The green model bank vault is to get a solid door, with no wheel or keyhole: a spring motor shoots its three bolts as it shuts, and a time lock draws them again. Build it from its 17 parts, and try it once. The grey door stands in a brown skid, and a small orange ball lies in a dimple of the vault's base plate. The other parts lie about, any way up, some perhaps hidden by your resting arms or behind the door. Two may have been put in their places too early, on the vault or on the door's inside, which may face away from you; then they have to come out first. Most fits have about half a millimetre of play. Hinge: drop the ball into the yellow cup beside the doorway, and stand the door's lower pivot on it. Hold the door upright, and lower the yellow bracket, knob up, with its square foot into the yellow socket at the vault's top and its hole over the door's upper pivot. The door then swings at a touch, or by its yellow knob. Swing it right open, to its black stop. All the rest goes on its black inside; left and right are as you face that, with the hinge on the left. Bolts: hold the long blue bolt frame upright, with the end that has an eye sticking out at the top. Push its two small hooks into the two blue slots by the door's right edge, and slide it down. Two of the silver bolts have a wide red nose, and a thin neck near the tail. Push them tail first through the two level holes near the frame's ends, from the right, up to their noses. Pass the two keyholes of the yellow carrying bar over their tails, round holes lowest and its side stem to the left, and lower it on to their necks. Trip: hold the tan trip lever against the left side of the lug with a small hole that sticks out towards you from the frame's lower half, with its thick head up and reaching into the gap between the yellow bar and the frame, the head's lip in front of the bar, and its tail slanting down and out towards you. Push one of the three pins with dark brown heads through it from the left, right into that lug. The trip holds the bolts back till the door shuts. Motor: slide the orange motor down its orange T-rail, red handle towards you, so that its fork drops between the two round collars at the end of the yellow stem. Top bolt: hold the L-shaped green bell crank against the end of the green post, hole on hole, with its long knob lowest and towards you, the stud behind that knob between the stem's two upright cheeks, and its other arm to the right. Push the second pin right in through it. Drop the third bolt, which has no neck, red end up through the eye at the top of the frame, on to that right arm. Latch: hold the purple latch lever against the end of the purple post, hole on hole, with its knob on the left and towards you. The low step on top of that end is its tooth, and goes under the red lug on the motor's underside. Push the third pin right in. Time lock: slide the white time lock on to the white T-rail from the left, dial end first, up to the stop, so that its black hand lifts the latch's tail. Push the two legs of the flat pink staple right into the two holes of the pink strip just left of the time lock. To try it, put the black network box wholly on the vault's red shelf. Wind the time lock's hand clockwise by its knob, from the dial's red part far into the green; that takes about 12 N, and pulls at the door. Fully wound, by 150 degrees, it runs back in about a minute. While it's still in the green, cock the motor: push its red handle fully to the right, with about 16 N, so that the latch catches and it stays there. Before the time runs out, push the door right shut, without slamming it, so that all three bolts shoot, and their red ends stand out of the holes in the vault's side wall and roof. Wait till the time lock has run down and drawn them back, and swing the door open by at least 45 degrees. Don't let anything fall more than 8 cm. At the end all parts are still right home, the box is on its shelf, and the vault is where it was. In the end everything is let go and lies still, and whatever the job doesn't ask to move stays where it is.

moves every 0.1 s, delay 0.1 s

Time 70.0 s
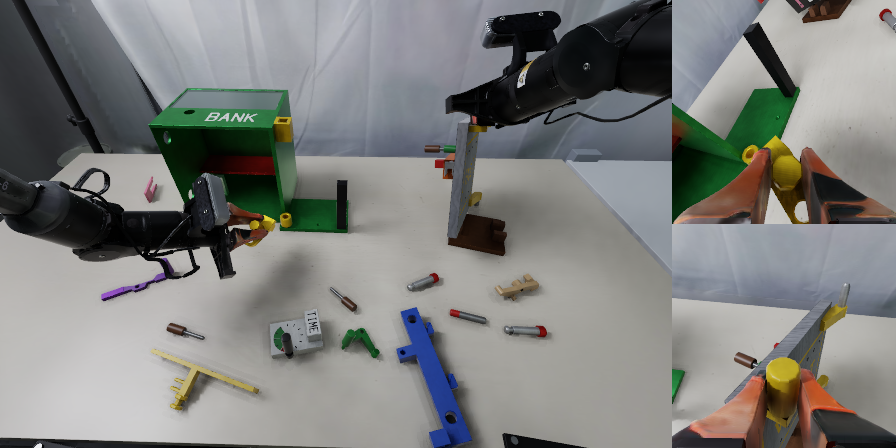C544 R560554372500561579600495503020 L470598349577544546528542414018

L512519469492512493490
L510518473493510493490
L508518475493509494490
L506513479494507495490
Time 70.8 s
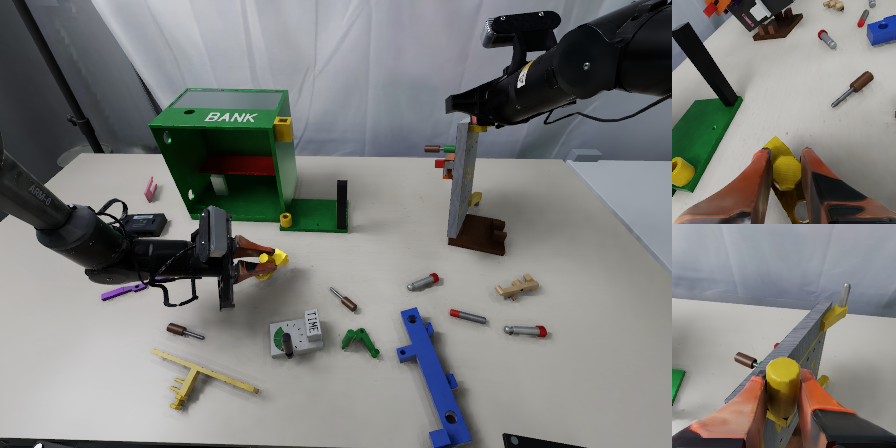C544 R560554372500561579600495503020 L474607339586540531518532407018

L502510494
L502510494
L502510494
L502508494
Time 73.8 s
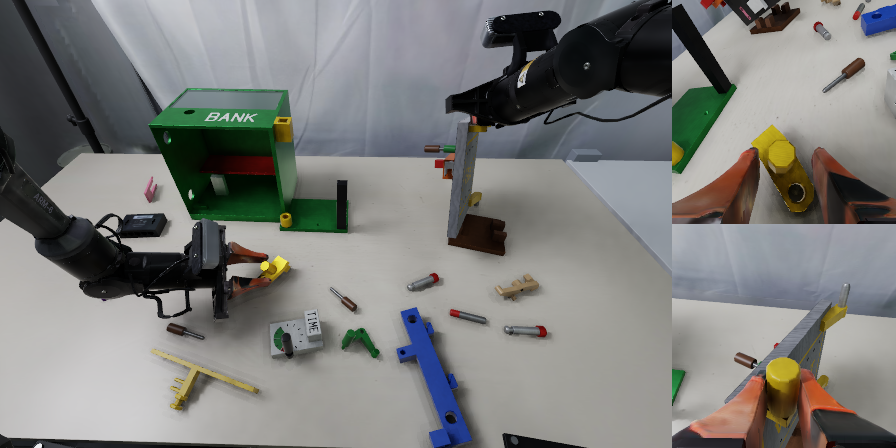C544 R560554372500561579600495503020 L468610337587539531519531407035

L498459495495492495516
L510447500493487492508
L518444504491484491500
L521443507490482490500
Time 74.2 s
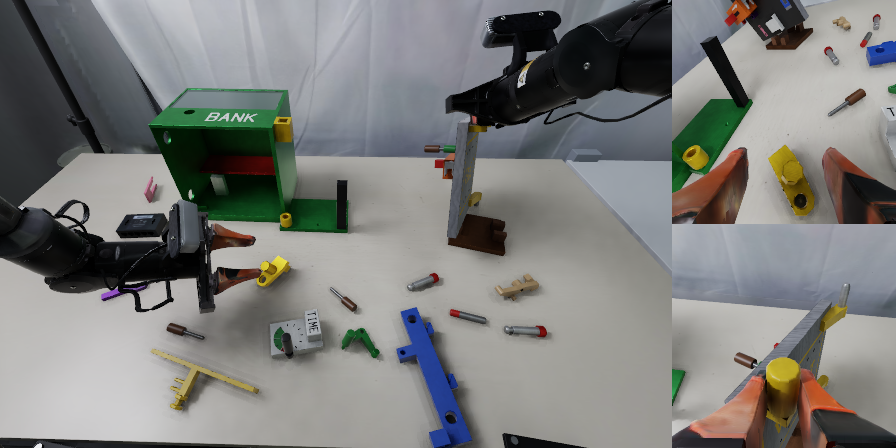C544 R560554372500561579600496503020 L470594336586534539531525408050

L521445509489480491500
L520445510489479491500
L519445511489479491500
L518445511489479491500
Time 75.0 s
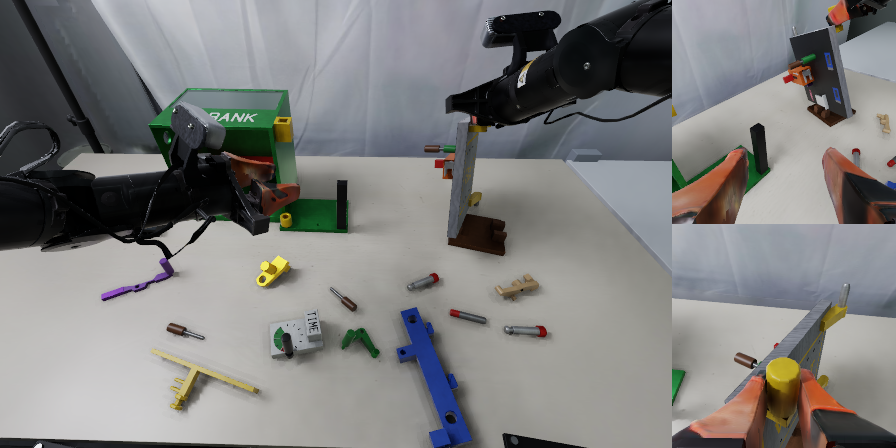C544 R560554372500561579600496503020 L484562340573529562564500424050

L497495504500497500500
L498494503
L499493503
L499494503
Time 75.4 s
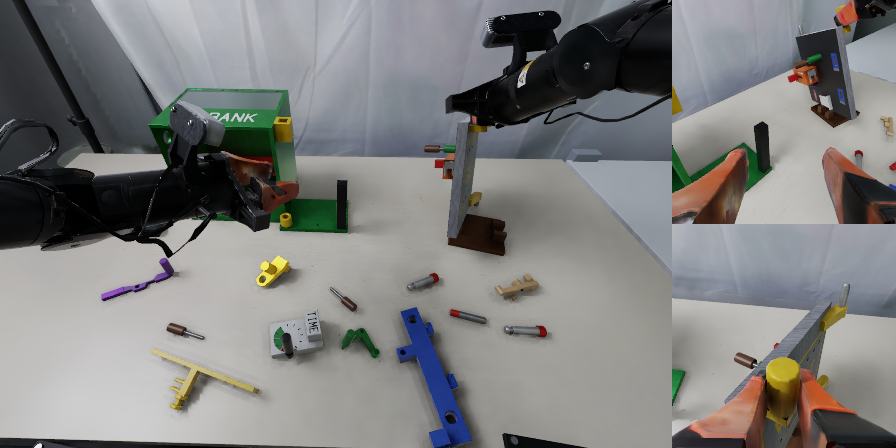C544 R560554372500561579600496503020 L483563341572530562565499424050

L498494503
L498494503
L498494503
L498494503
L498494503
L499494503
L499496502
L499498501
hold
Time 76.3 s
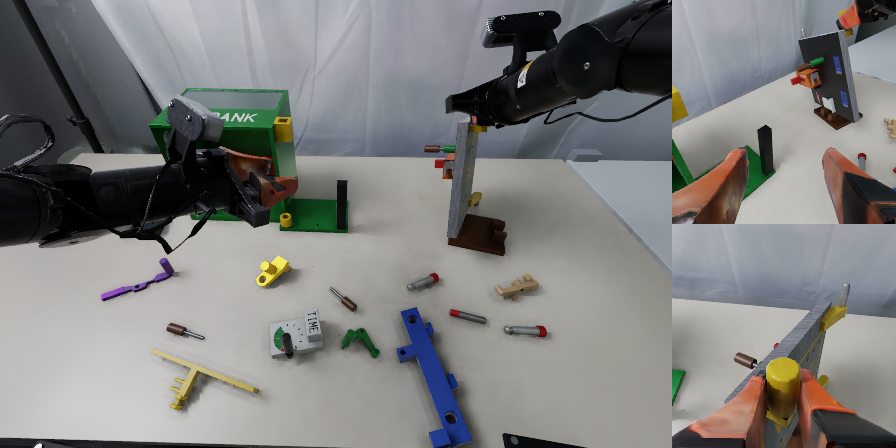C544 R560554372500561579600496503020 L483561341572529563566501425050

hold
R500498501
R500496501
R500493501
R500491502
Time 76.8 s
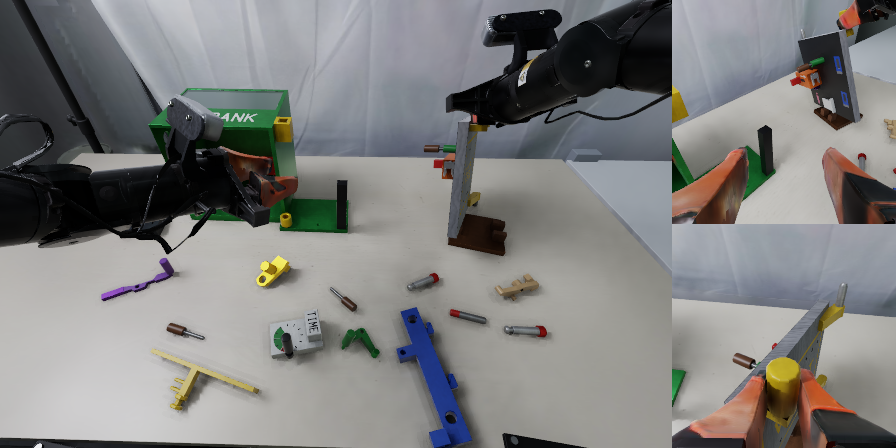C544 R560554372500561579600496503020 L483561341572529563566501425050

R500489503
R500486504
R501484506
R501482507
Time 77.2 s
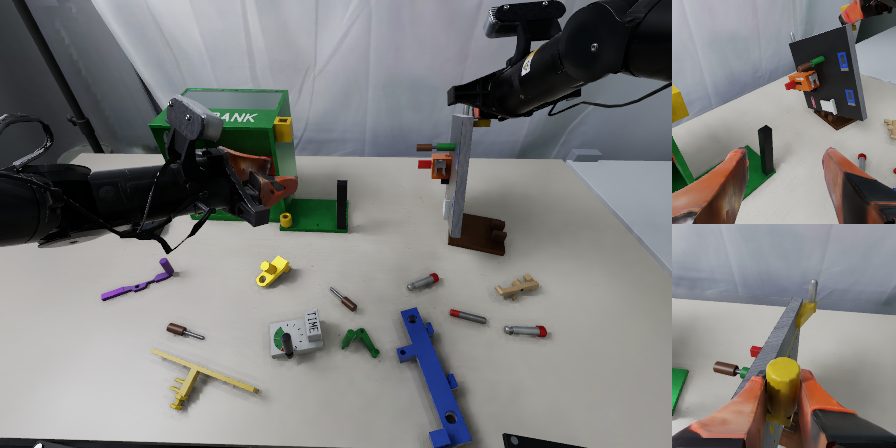C544 R559551371500563578600496503020 L483561341571529564566500425050

R502482507503500499490
R503482507
R503484507
R503485507
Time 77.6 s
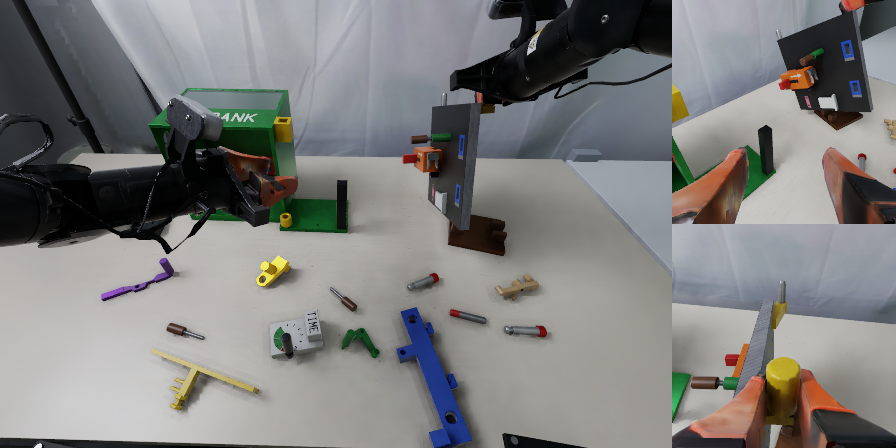C544 R559546373501562579600495504020 L483561341571529564566500425050

R503487506
R503488506
R503492505
R503494505
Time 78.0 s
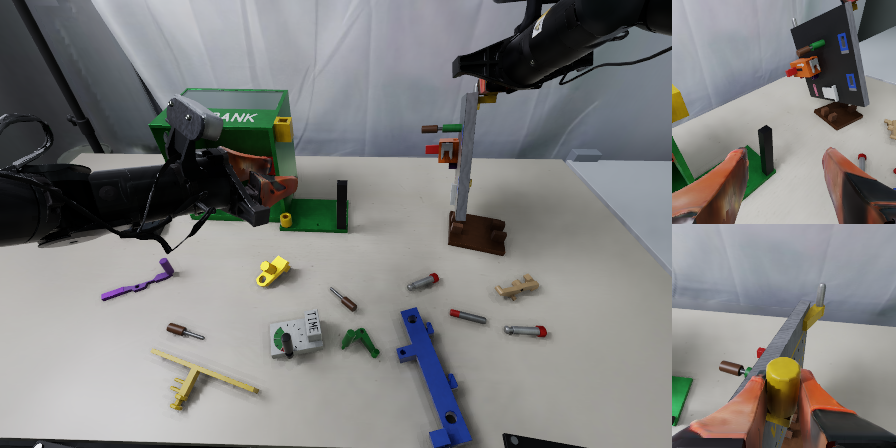C544 R559543373500562579600496503020 L483561341571529564566500425050

R503496505
R502496505
R502496505
R502496505
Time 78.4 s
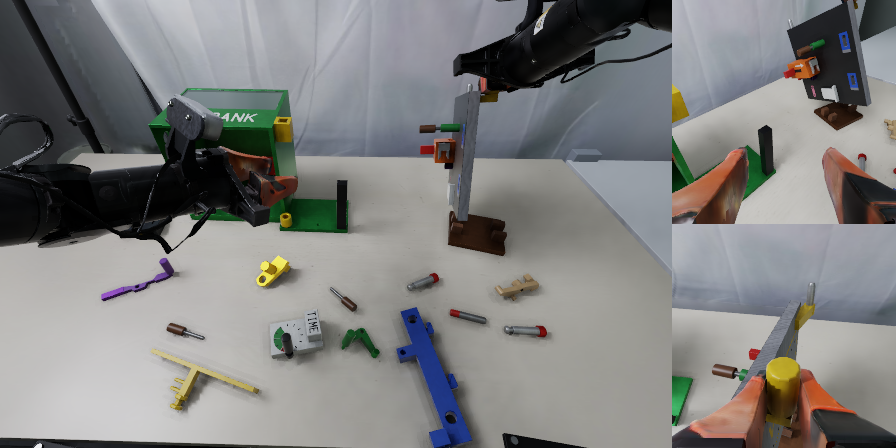C544 R560543373501562578600496503020 L483561341571529564566500425050

R502496505
R502495505
R502496505
R502496505
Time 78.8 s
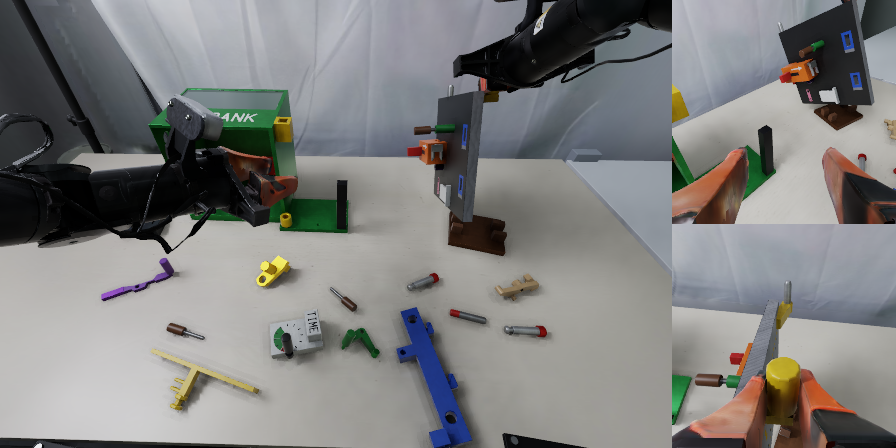C544 R560543373501562578600495504020 L483561341571529564566500425050

R502496505
R502496505
R502496505
R502495505
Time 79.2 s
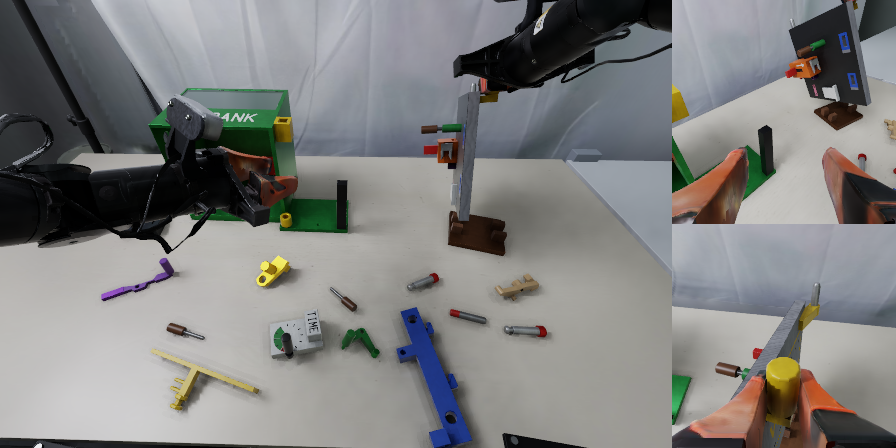C544 R560543373501562578600495503020 L483561341571529564566500425050

R501495504
R500496503
R499497502
R499498501
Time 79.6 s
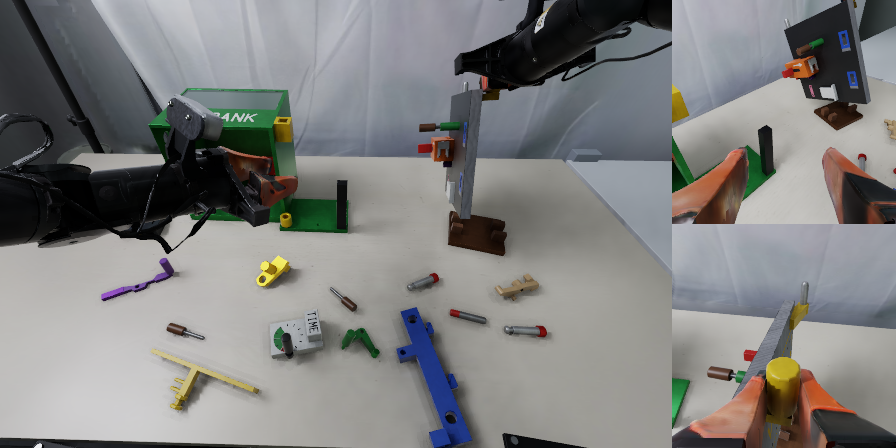C544 R560542374501562579600495503020 L483561341571529564566500425050

R500498501
R500498501
R499498501
R499498501
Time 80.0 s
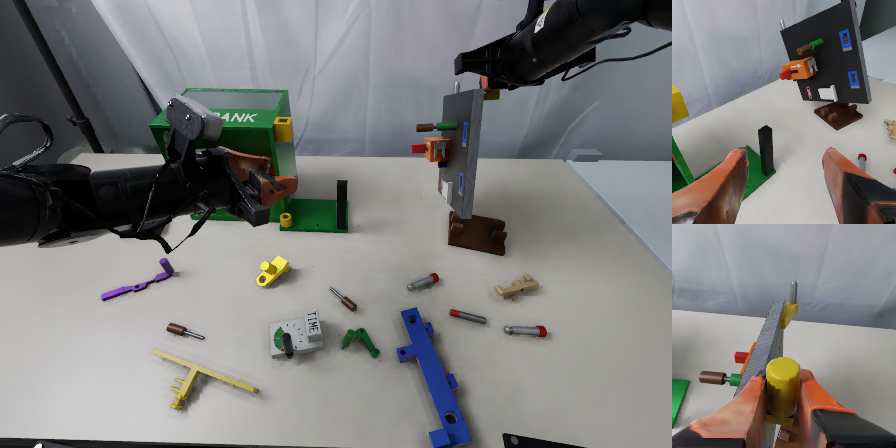C544 R560542374501562579600495503020 L483561341571529564566500425050

R500498501
R500498501
R500498501
R499498501
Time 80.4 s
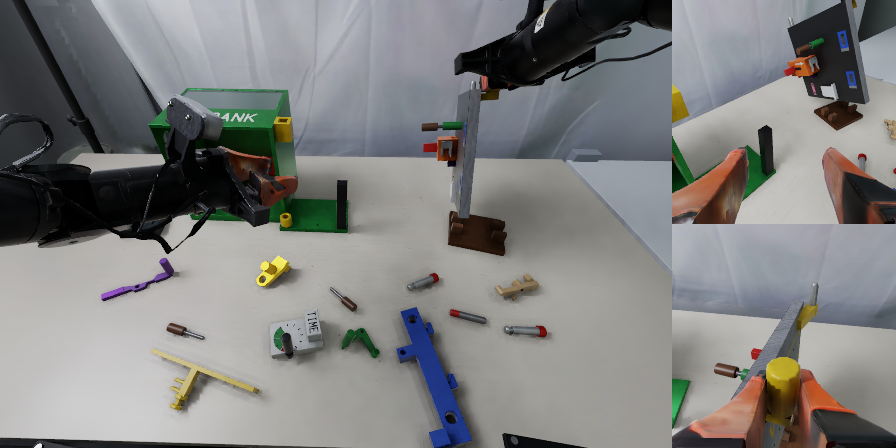C544 R560542374501562579600495503020 L483561341571529564566500425050

R499498501
R499498501
R500498501
hold
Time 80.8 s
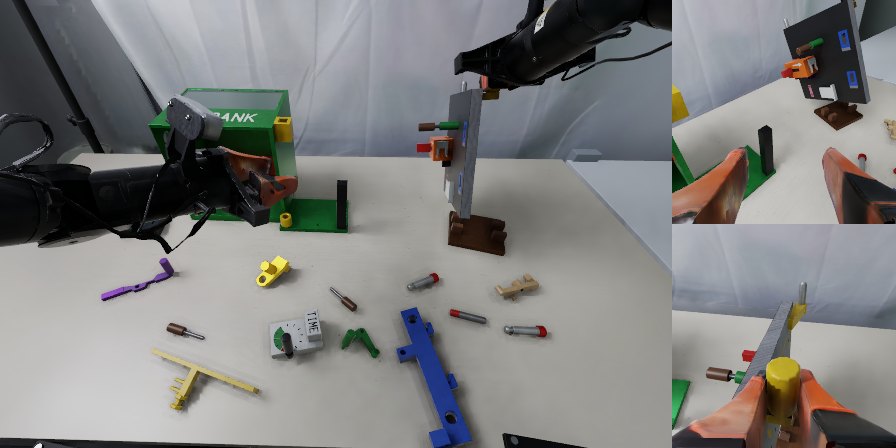C544 R560542374501561579600495503020 L483561341571529564566500425050

hold
hold
hold
hold
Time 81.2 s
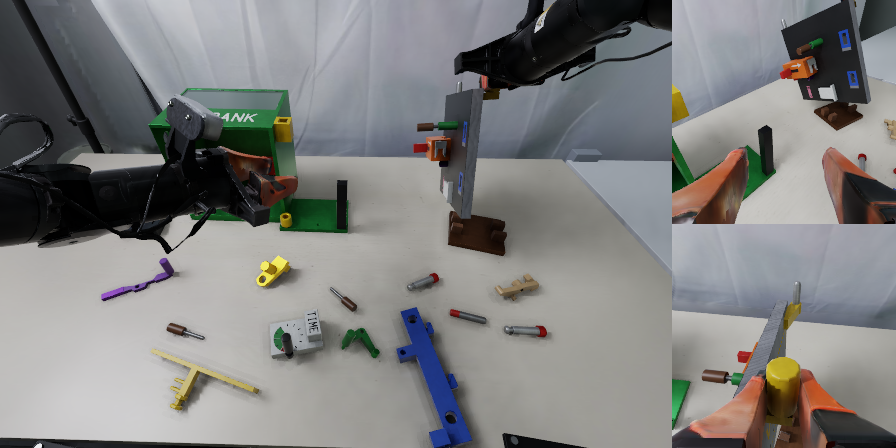C544 R560542374501561579600495503020 L483561341571529564566500425050

hold
hold
hold
hold
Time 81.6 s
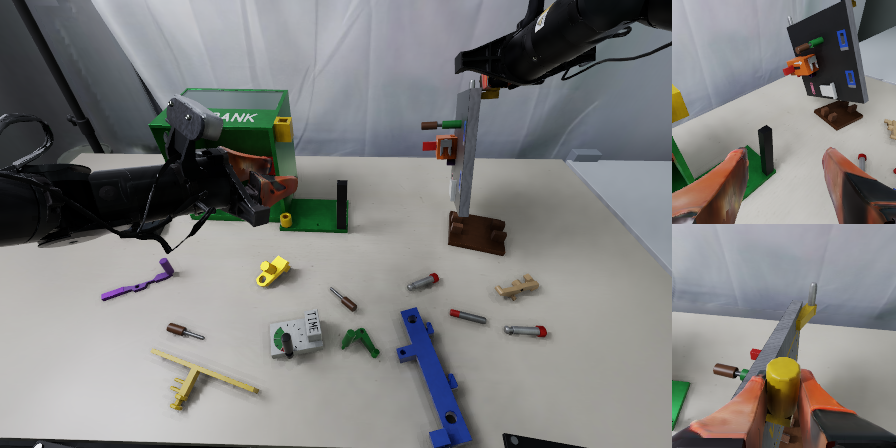C544 R560542374501561579600495503020 L483561341571529564566500425050

hold
hold
hold
hold
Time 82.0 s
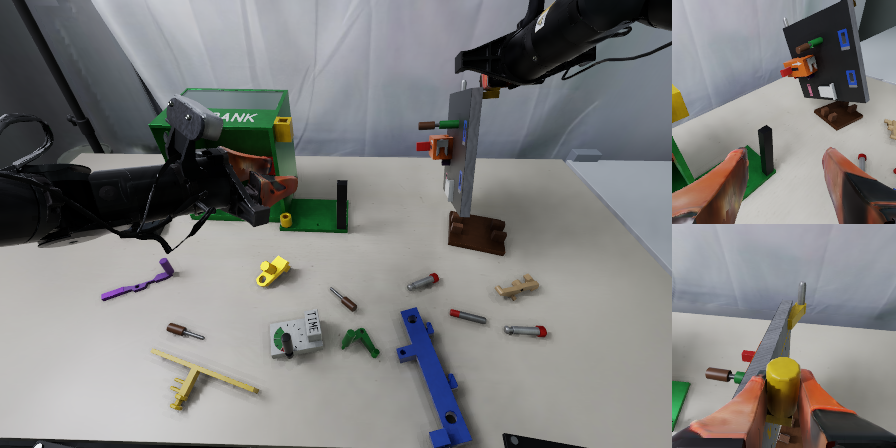C544 R560542374501561579600495503020 L483561341571529564566500425050

hold
hold
hold
hold
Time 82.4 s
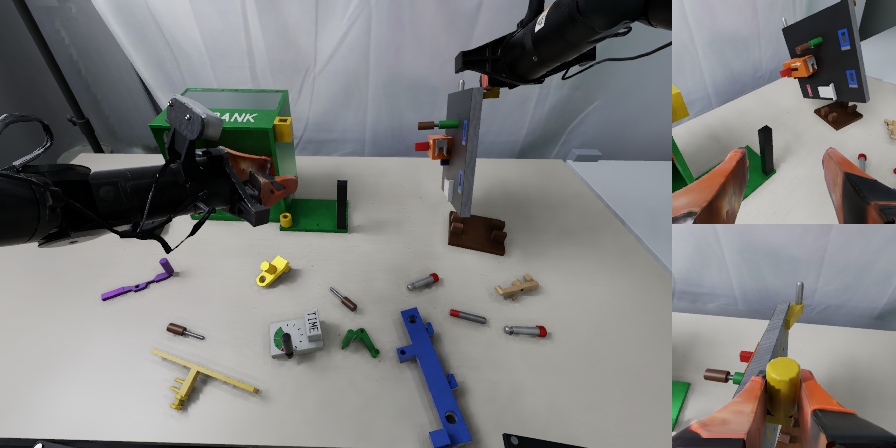C544 R560542374501561579600495503020 L483561341571529564566500425050

hold
hold
hold
hold
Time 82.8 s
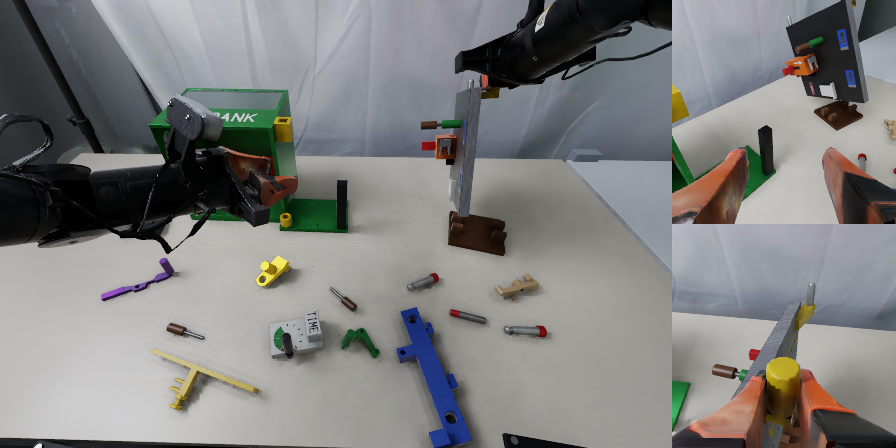C544 R560542374501561579600495503020 L483561341571529564566500425050

hold
hold
hold
hold
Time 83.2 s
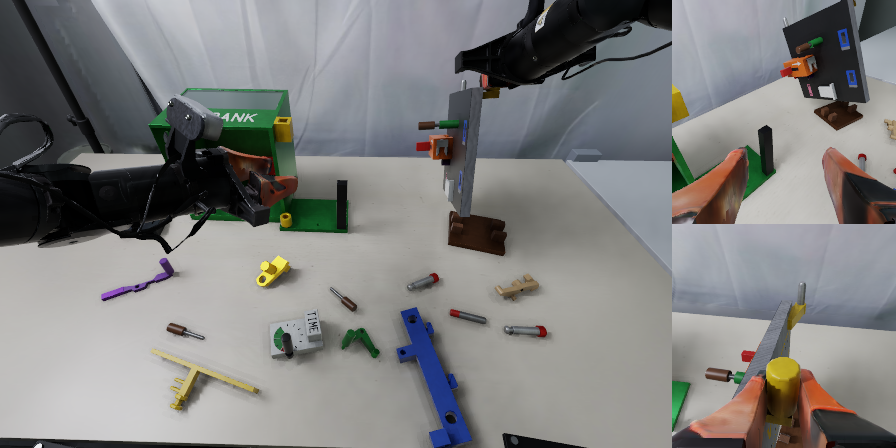C544 R560542374501561579600495503020 L483561341571529564566500425050

hold
hold
hold
hold
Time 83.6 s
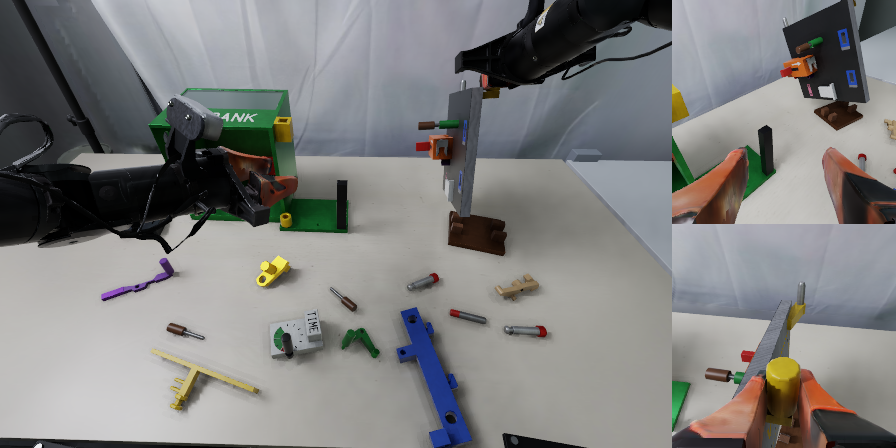C544 R560542374501561579600495503020 L483561341571529564566500425050

hold
hold
hold
hold
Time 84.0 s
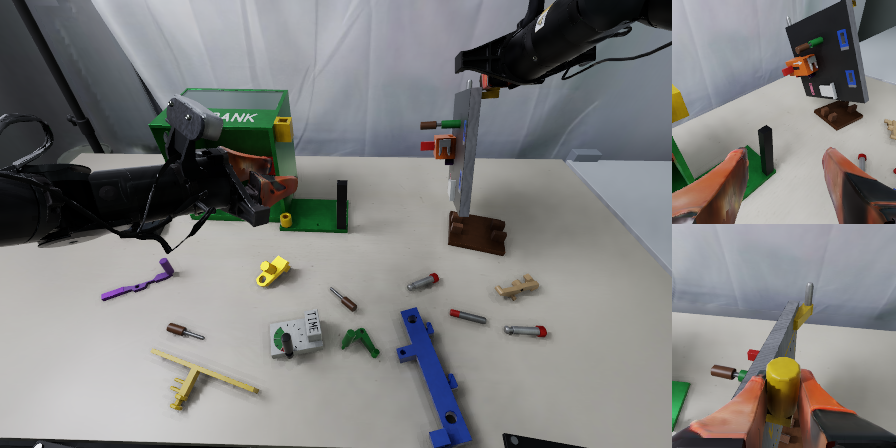C544 R560542374501561579600495503020 L483561341571529564566500425050

hold
hold
hold
hold
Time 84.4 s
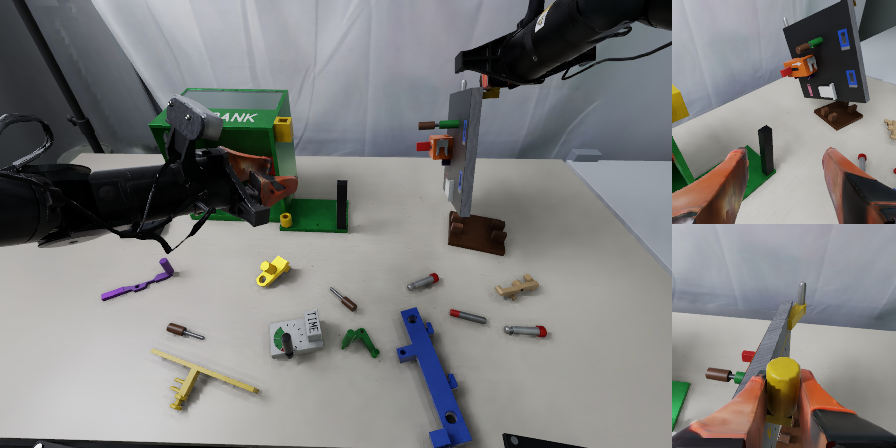C544 R560542374501561579600495503020 L483561341571529564566500425050

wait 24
R496501497499500501490
R492502494
R489502494
R488502494
R488502493
R487502492
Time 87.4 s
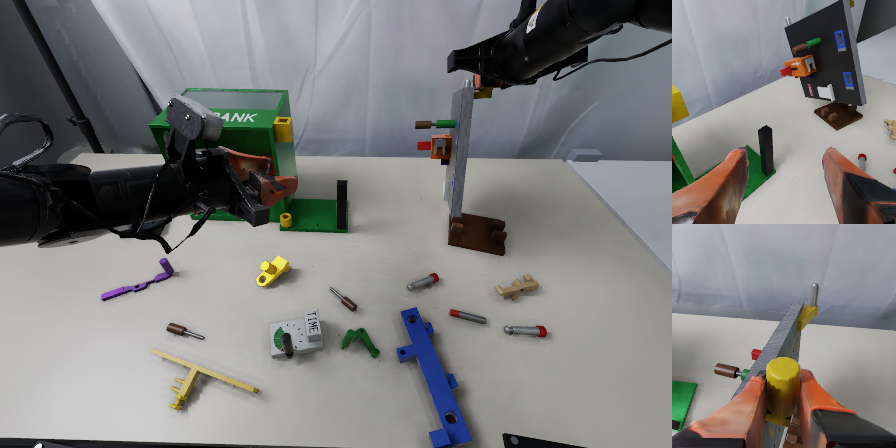C544 R556542374500561580600497503020 L483561341571529564566500425050

R485502491
R484502491498500500490
R482502491
R481502491
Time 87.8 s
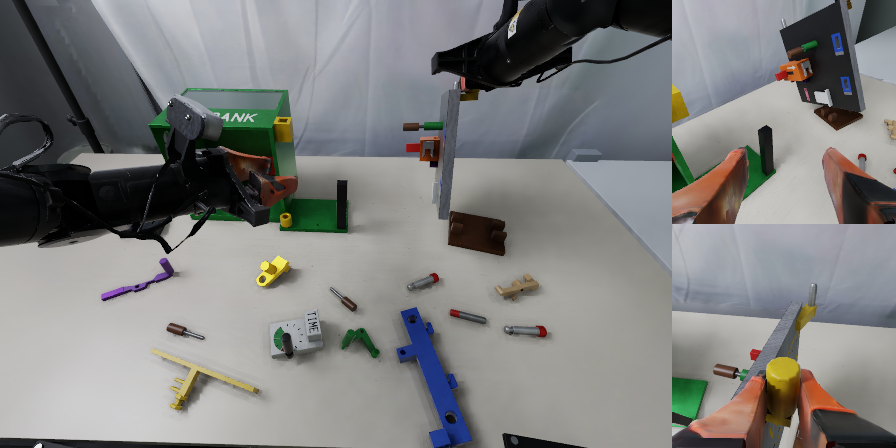C544 R550542372499561579600497503020 L483561341571529564566500425050

R480501491
R480501492
R481504492
R481508493
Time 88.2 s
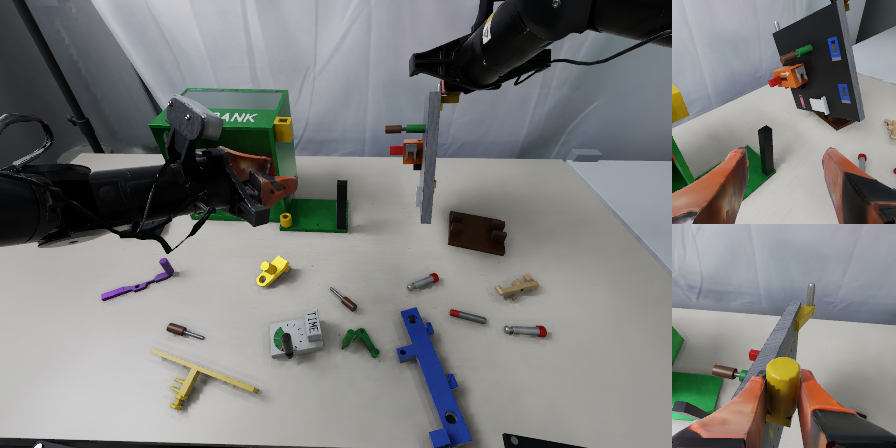C544 R543542370498561579600498504020 L483561341571529564566500425050

R481513494498501498490
R482518494497501498490
R484521494497501497490
R486523494497501496490
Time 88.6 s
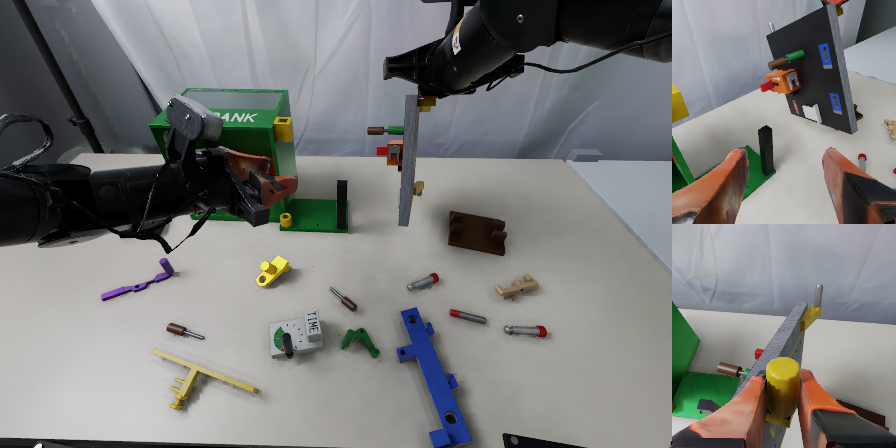C544 R534543368496560580600500505020 L483561341571529564566500425050

R493520495497501496490
R495519496497501496490
R496517497498501496490
R496516497498501496490
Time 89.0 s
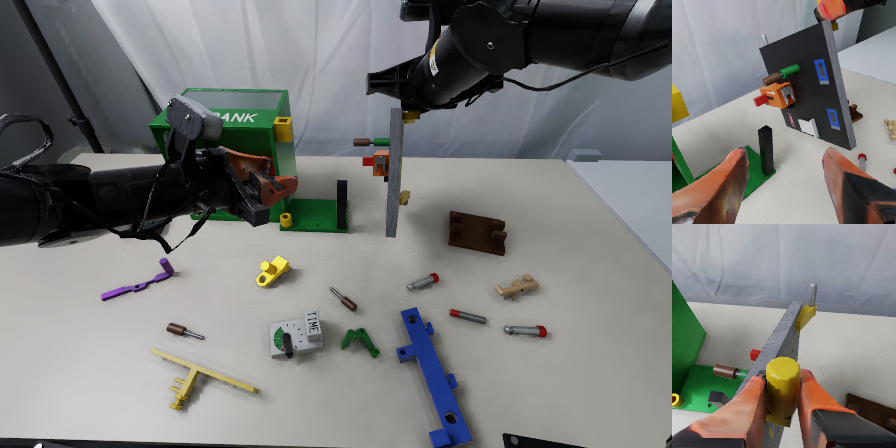C544 R530547367496561579600500505020 L483561341571529564566500425050

R499514497499502496490
R500514497498502496490
R501514497498502495490
R501515498498501495490
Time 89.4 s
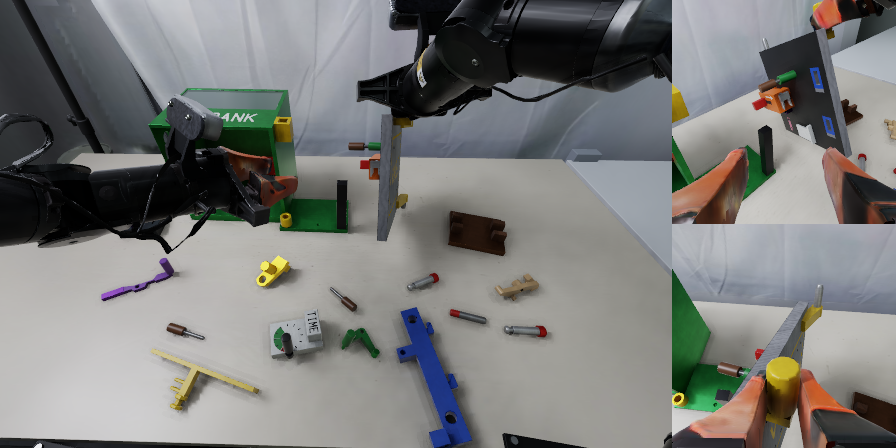C544 R527549366496561579600501505020 L483561341571529564566500425050

R502514498498501495490
R503514497498501495490
R503514497498501495490
R504512498498501495490
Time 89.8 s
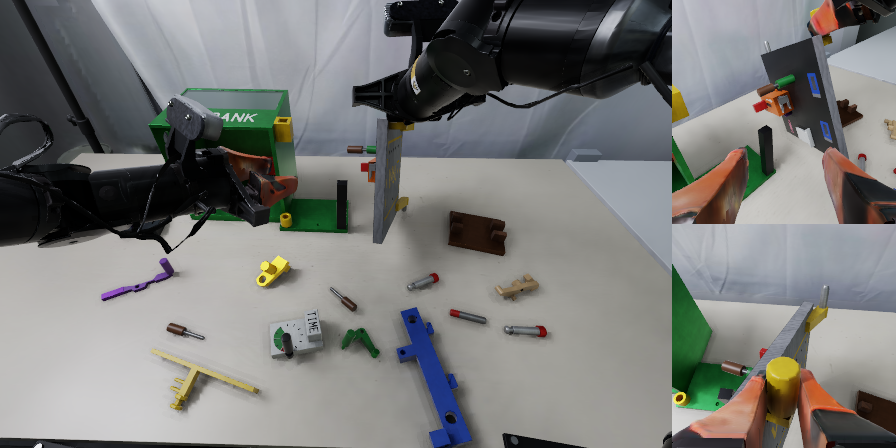C544 R526551366496561579600501505020 L483561341571529564566500425050

R505510498498501495490
R506509498498502494490
R506509498498502494490
R507509498498502495490
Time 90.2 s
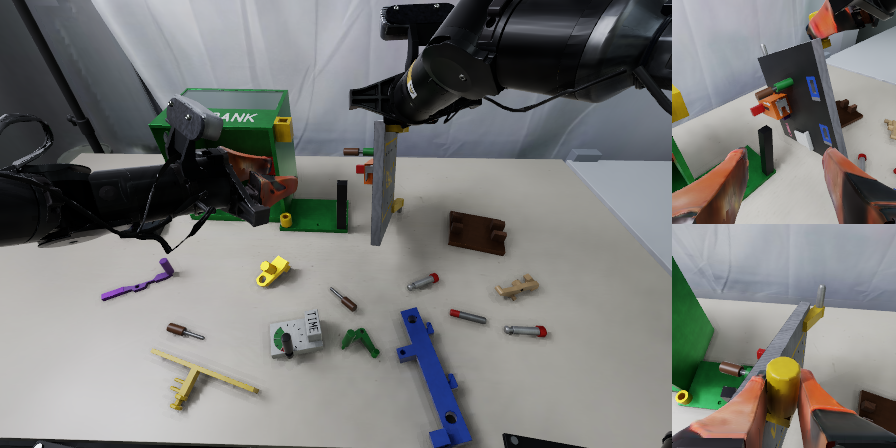C544 R525551366495561579600501505020 L483561341571529564566500425050

R508508498498502495490
R509508498499502495490
R509507498499502495490
R509507498498502495490
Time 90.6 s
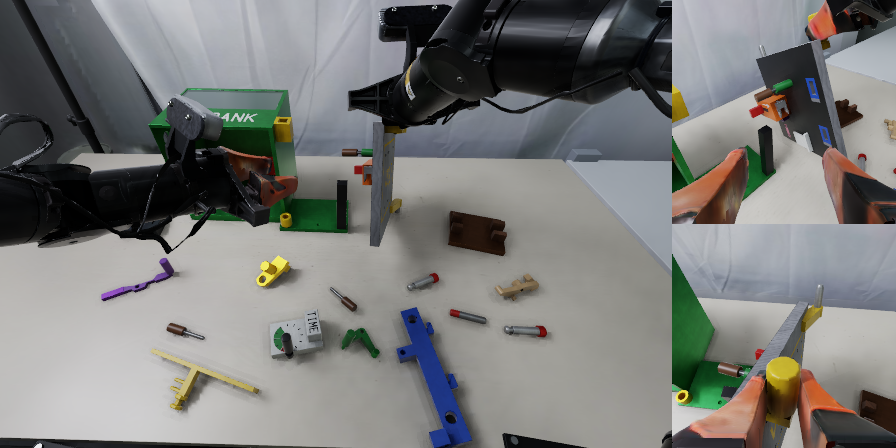C544 R525552366495561579600501505020 L483561341571529564566500425050

R508507498498502495490
R508507498498502494490
R509507498498502495490
R509507498498502495490
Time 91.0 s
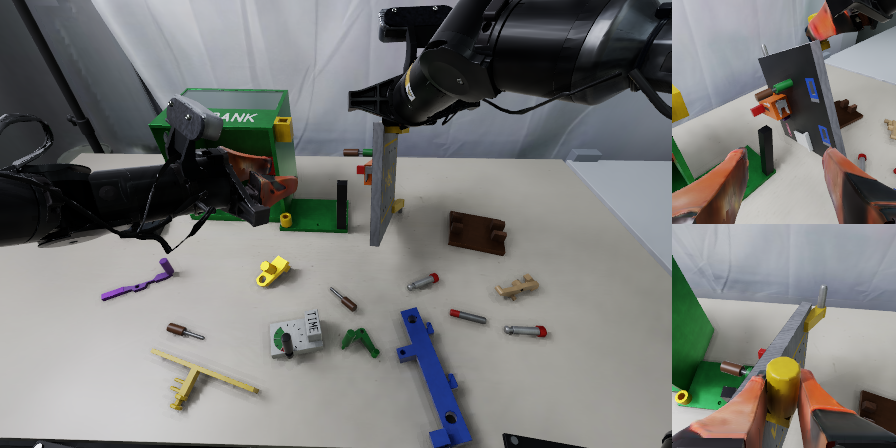C544 R525552366495561579600501505020 L483561341571529564566500425050

R508507498498502495490
R508507498498502495490
R508507498498502495490
R509507498498502495490
R509507498498502495490
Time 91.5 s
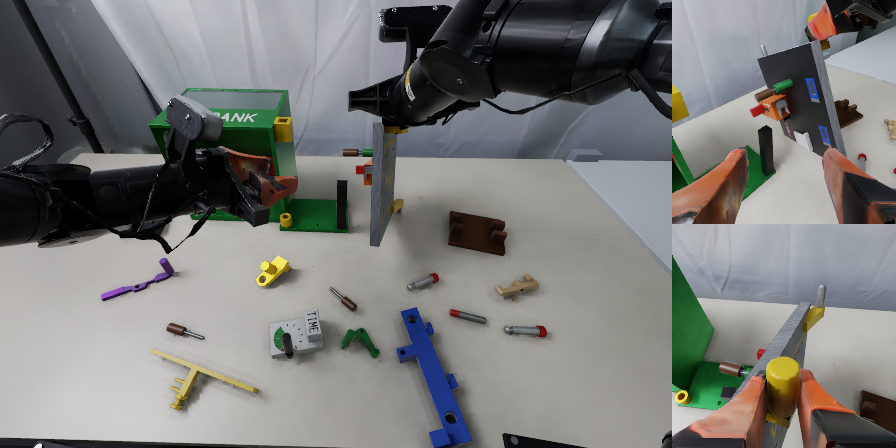C544 R525552366495561579600501505020 L483561341571529564566500425050

R508507498498502495490
R508507498498502495490
R509507498498502495490
R507507497498502495490
R504507496498502495490
R503508496498502495490
R504509496498502495490
R506509496498503495490
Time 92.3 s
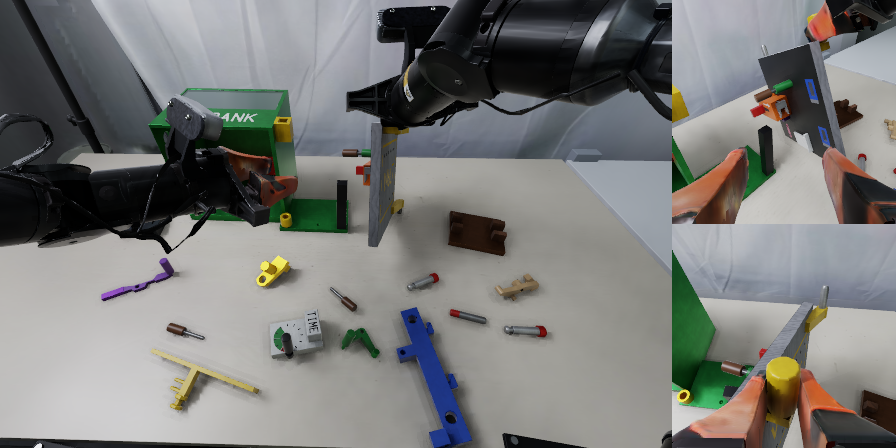C544 R523552366494561579600501506020 L483561341571529564566500425050

R508508497498503494490
R509508498498502494490
R511509498498502493490
R511508498498503493490
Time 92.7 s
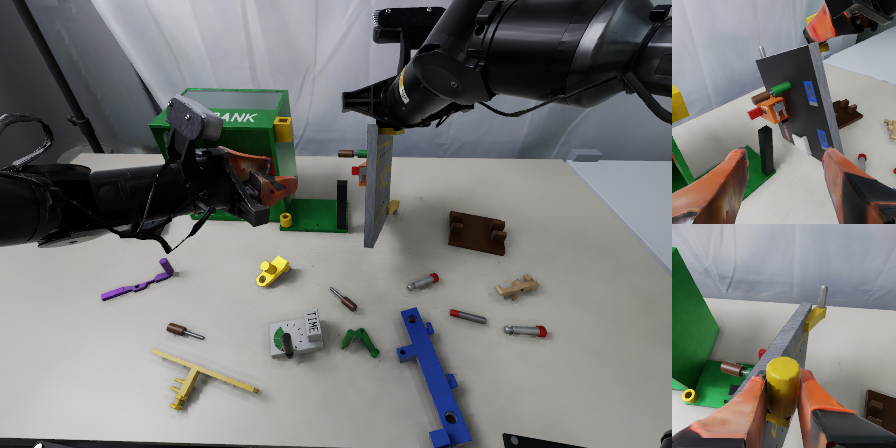C544 R523552365494561579600502506020 L483561341571529564566500425050

R511509498498503494490
R511509498498503494490
R510509498498502494490
R510509498498502494490
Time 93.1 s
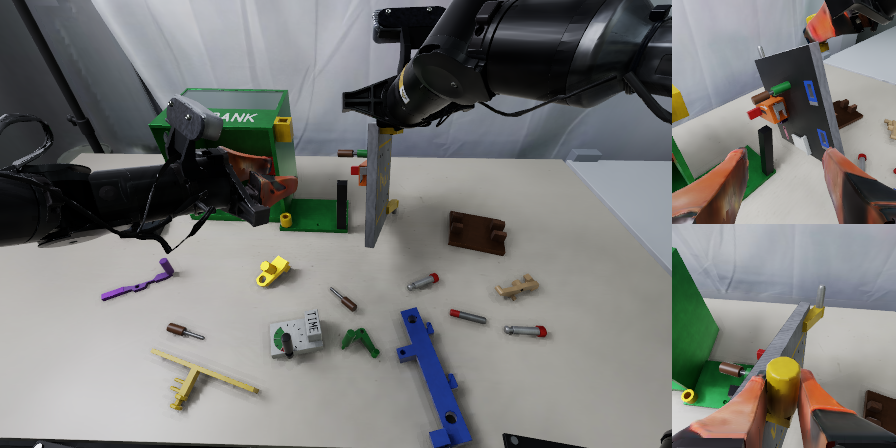C544 R523552365494560580600502506020 L483561341571529564566500425050

R510509498498502494490
R510509498498503494490
R510509498498503494490
R509508498498502495490
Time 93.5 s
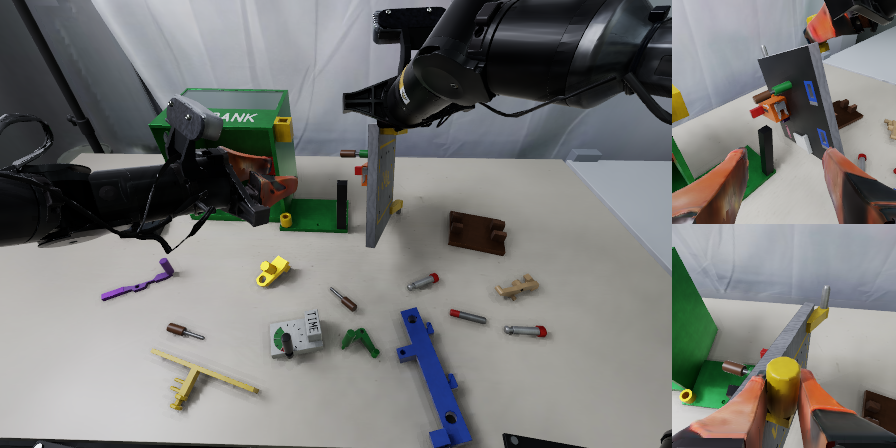C544 R523552365495560580600500505020 L483561341571529564566500425050

R508507498498502495490
R507507498498502495490
R507507498498502496490
R507507498498502496490
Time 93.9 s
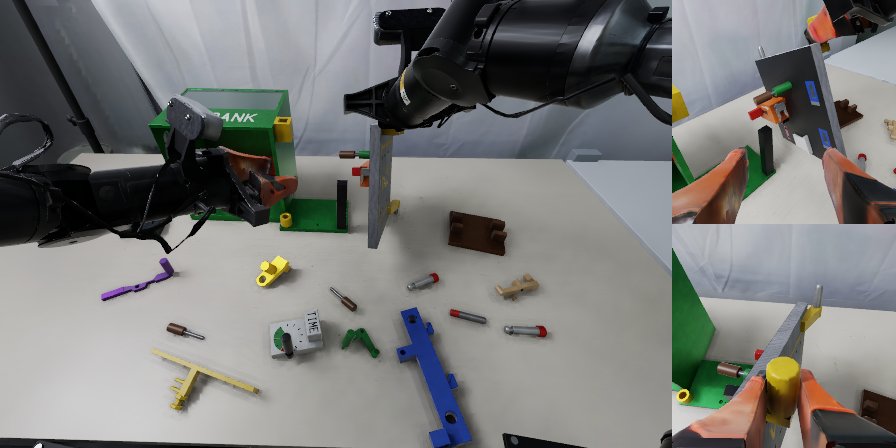C544 R523552365496561580600500505020 L483561341571529564566500425050

R507507498498502496490
R507507498498502496490
R507507498498502496490
R507507498498502496490
R507507498498502496490
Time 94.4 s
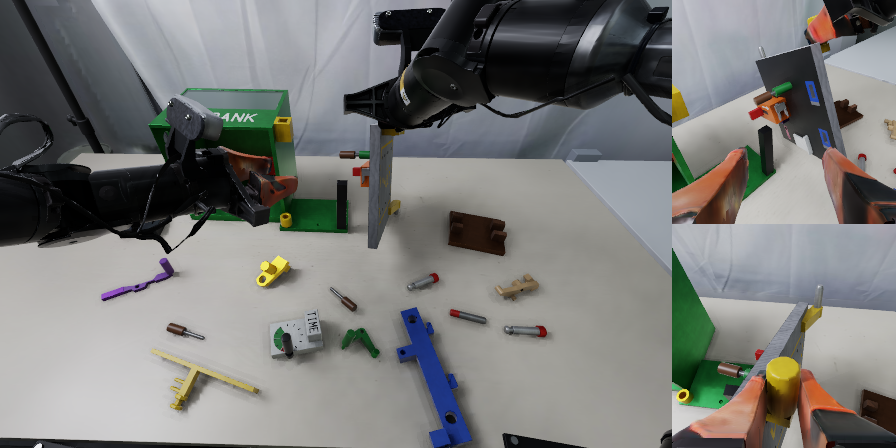C544 R524552365496561579600500505020 L483561341571529564566500425050

R506506498498501496490
R504504498499501497490
R502502499
R502502499
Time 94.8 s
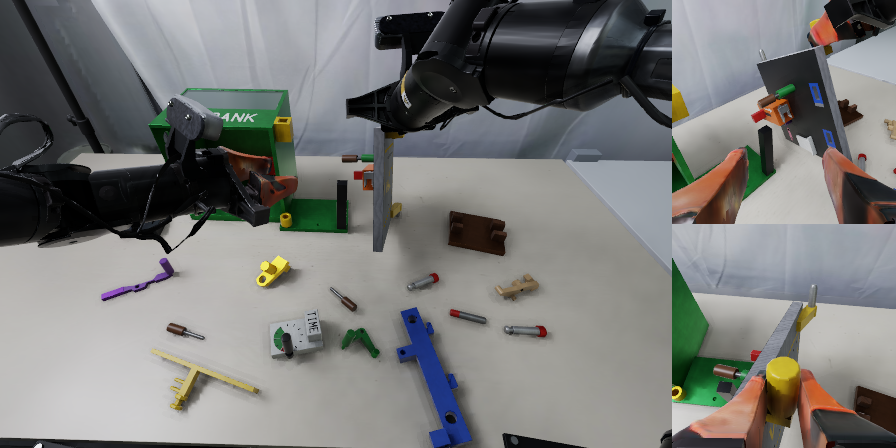C544 R525553365498561579600498504020 L483561341571529564566500425050

R502502499
R502502500
R502502499
R501502499
R502502499
R501502499
R502502499
R502502499
R500502499500501501490
R499502498501501502490
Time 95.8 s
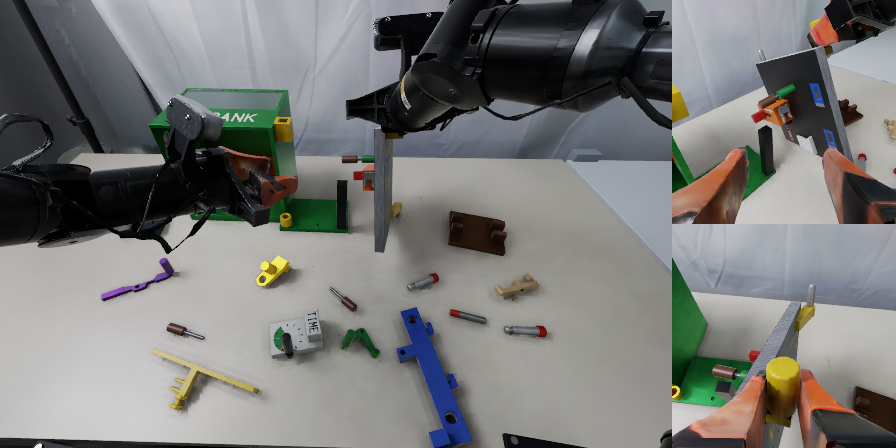C544 R525553365499561579600497504020 L483561341571529564566500425050

R499504495
R500506492
R502508488501500501490
R502510485
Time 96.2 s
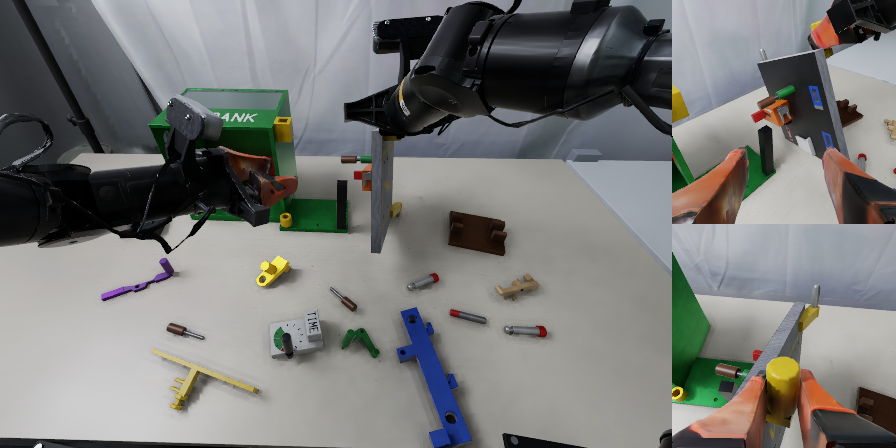C544 R524554364498560580600498505020 L483561341571529564566500425050

R502512482
R502514480500501501490
R503517478
R504519478
